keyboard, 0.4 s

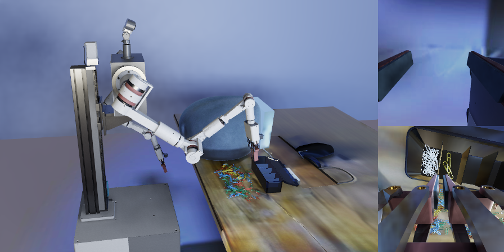R 331 783 1689, 18 98 5, 29 0 -96, 6. L -170 1209 2398, 30 95 6, 18 0 -98, 78. Base. Camera 873, 0 34 94, 100 0 0

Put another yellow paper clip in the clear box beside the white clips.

R> a20 f1 w5 x1
